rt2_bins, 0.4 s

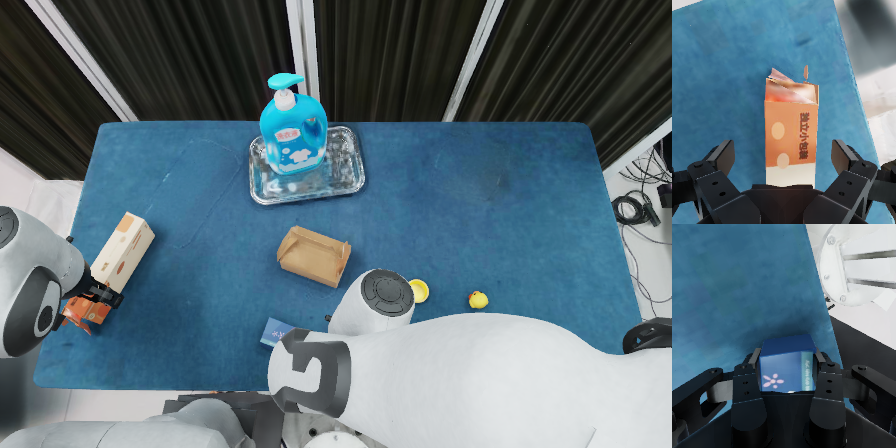R 170 30 27, -20 18 -96, -95 22 24, 40. L 230 494 85, -3 15 -99, 26 95 14, 85. Camera 117 19 863, 36 5 -93, 11 -99 -1

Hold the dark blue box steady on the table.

0 128 128 128 128 128 128 254 128 128 126 128 129 128 132
